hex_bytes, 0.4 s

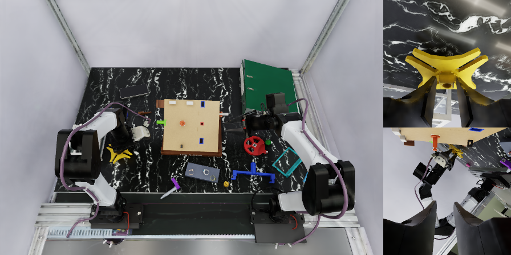R 128 758 454, -79 56 27, 17 62 -77, 24. L -320 928 444, 0 100 2, 36 2 -93, 29. Camera 968, -1 86 51, 100 1 0

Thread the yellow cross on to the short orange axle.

800800800800800800B8A7FF7FE821800800800FFF
